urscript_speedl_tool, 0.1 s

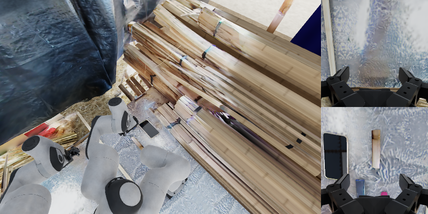R -206 993 402, 7 99 -7, -72 0 -69, 85. L -523 944 197, 0 100 0, -72 0 -69, 85. Camera 1156, 0 86 51, 100 0 0

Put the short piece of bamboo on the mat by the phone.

halt
